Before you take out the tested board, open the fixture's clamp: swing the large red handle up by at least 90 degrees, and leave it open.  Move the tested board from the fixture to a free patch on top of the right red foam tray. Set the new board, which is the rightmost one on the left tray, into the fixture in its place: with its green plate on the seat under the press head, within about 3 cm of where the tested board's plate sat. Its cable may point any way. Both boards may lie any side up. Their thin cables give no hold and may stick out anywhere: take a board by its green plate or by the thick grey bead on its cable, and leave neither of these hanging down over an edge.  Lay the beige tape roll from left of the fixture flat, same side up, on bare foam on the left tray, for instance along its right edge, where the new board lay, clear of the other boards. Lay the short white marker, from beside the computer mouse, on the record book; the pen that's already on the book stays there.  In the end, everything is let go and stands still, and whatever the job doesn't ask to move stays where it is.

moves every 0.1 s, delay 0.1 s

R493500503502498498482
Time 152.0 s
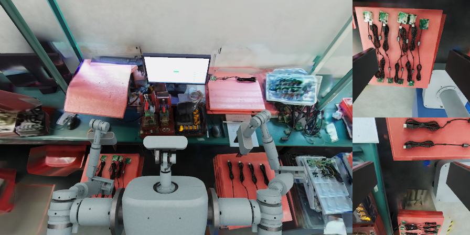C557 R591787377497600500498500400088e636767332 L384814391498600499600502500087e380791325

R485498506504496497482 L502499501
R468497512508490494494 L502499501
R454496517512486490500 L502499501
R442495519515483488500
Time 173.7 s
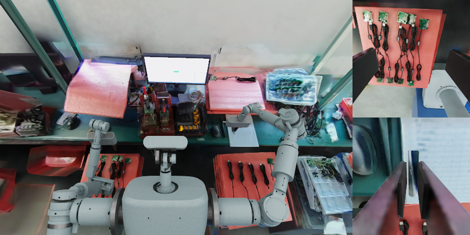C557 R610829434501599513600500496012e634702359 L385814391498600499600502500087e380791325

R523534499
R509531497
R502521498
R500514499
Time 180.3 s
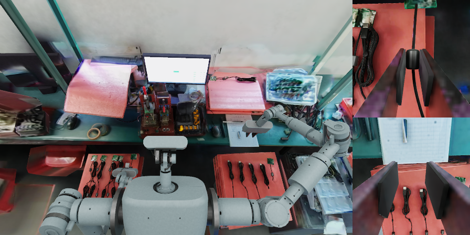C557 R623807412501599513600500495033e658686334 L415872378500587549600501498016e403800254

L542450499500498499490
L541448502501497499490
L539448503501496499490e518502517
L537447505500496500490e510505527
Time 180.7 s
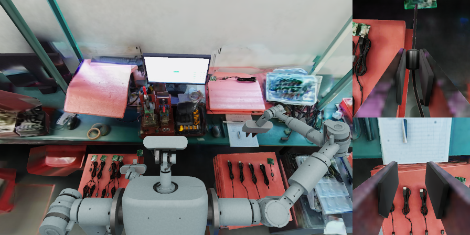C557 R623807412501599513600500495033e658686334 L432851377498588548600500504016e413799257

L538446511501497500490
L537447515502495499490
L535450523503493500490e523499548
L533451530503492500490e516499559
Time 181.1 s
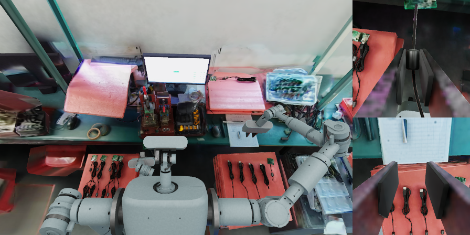C557 R623807412501599513600500495033e658686334 L447829383493587549599500513016e423798272

L527461546505492501490
L520471556505490501490
L510485556504491501490e494491568
L502496555504493501490e490491557
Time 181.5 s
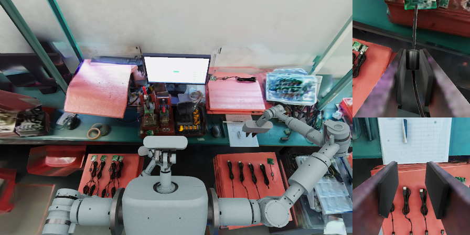C557 R623807412501599513600500495033e658686334 L456817404485583553596500526016e427796296

L498500539503496501490
L499501522501497501490
L499501510e490498517
L500500503e488500511
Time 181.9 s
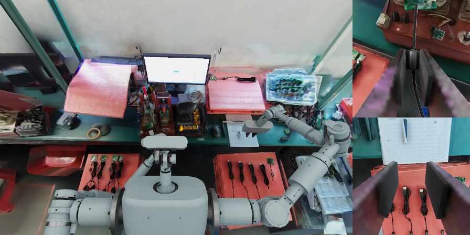C557 R623807412501599513600500495033e658686334 L455819415481583553595501532016e425794309

L499499502
hold
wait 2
L499504507500502500490
L498507514501503500490
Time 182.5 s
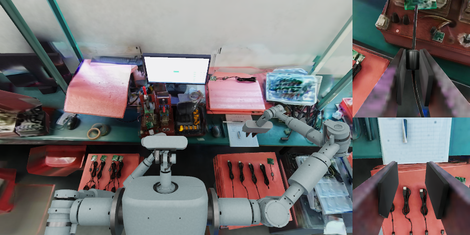C557 R623807412501599513600500495033e658686334 L455818416482582554595501530016e420794313

L495505521502503500490e473499523
L493504525502504500490e467496530
L490503526503504502490
L493504523503503501490
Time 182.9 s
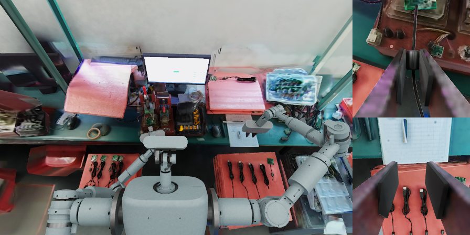C557 R623807412501599513600500495033e658686334 L453821426485580558597500525016e412793320

L495507514504502501490e480499509
L496506507506500502490e479502504
L497507504506500502490
L498507501505500502490
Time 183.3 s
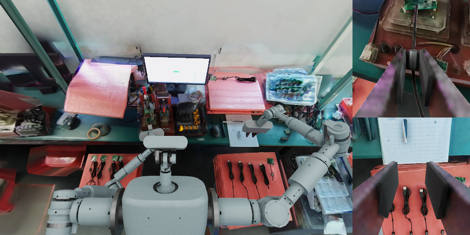C557 R623807412501599513600500495033e658686334 L452823431485575564597499524016e406793323

L499505500
L500503500
Le494499504
Le494499503
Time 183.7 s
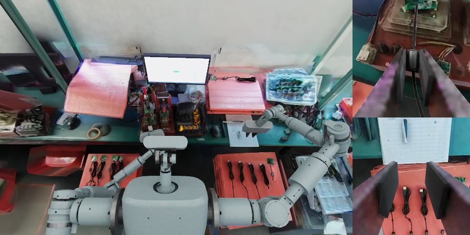C557 R623807412501599513600500495033e658686334 L452825431484574566597500524016e404794322

hold
hold
hold
L500500500501500500514
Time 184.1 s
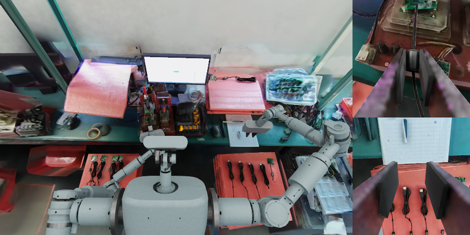C557 R623807412501599513600500495033e658686334 L452825431484573566597500524016e403794322

L500500500501500500511
L500500499500500500505
hold
hold
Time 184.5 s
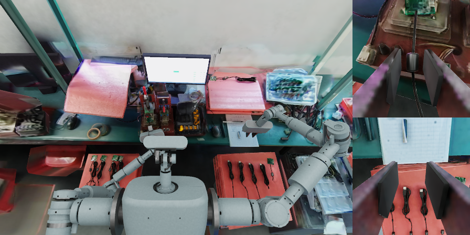C557 R623807412501599513600500495033e658686334 L452824431484573566597500524027e403794322

hold
L501494496
L503486492499501500500
L494475486496503500500
L483466480495504499500
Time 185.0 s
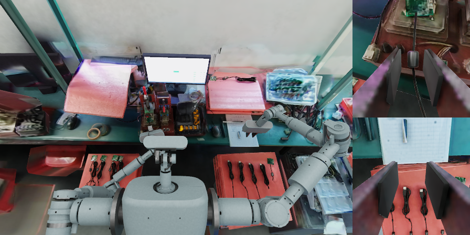C557 R623807412501599513600500495033e658686334 L451819427485575564598501521027e401794322

L460480489496504499500
L440498500496504499500
L433505503495504499500
L431507503495503500500
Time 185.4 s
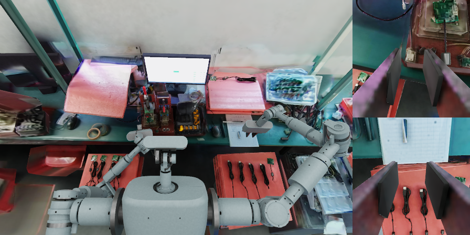C557 R623807412501599513600500495033e658686334 L429815425490580559599501515027e388795321

L431506503496503501500
L432506503495503500500e460497489
L431508503495503499500e463495489
L434510504495503499500
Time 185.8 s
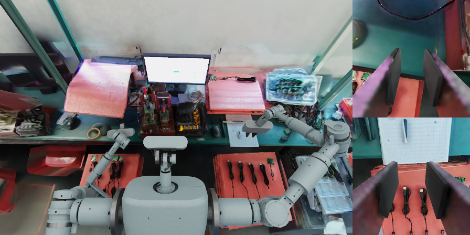C557 R623807412501599513600500495033e658686334 L401818427494584554600501509027e369793317

L433514505495503500500
L433516508496503500500
L435521508495503500500
L437524509495504500500
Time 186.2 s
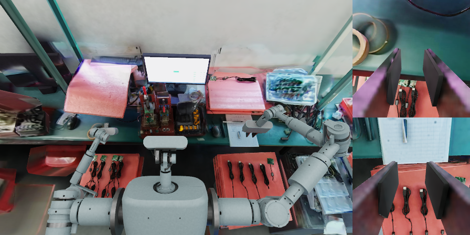C557 R623807412501599513600500495033e658686334 L373825430498588548600500503027e353788315

L443525509495503500500
L448524508495502500500e485489504
L463517506497502500500e492493504
L478510504
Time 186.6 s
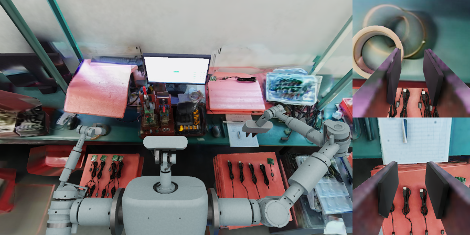C557 R623807412501599513600500495033e658686334 L352835433500591542600500499027e344783315

L490504502
hold
hold
hold
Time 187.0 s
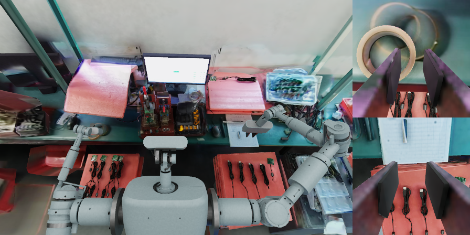C557 R623807412501599513600500495033e658686334 L350836434501591542600500498027e343782315

L500505502499500500509
L500510505499500500509
L501512506
L501513505
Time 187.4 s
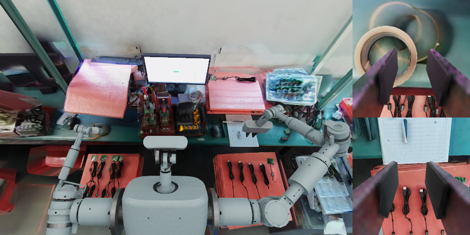C557 R623807412501599513600500495033e658686334 L350839436501591542600500498036e344782317

L501512503
L500510502
L500509501
L501508500
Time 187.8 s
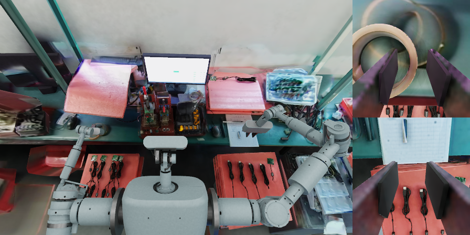C557 R623807412501599513600500495033e658686334 L350843437501591542600500498036e345783317

L500506500
L500503500
hold
hold
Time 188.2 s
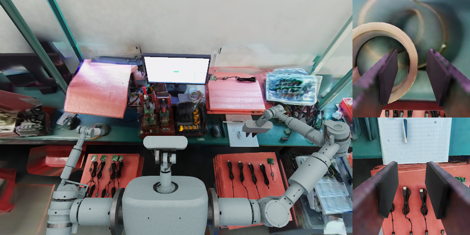C557 R623807412501599513600500495033e658686334 L350845437501591542600500498036e346783317

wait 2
L500500500500500501464
L500501500500500501464
L500500500500500500481
L500500500500500500488
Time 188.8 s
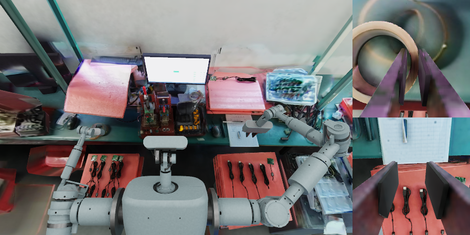C557 R623807412501599513600500495033e658686334 L350845437500591542600501498013e346783317

L500500501500500500488
L500500500500500500488
L500493498
L500485495
L509476484
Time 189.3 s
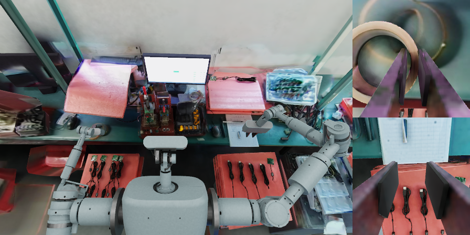C557 R623807412501599513600500495033e658686334 L350842436500591542600501498012e345783315

L518470473
L532482463
L543495456
L546502452
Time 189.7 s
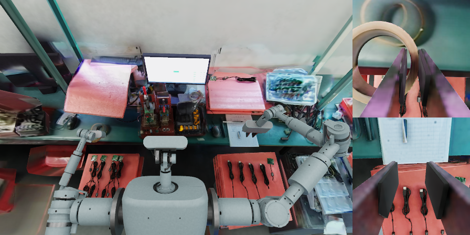C557 R623807412501599513600500495033e658686334 L362834421500591542600501498012e346788306

L547502451
L547508451
L546514452e528519460
L544523453e530517457
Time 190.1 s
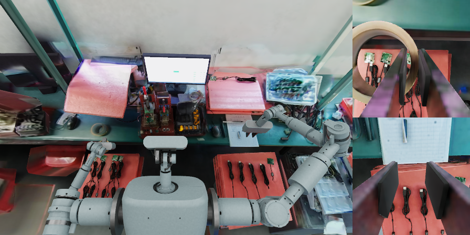C557 R623807412501599513600500495033e658686334 L381837401500591542600501498012e354795290

L543530453
L538537456
L534544459
L530548462
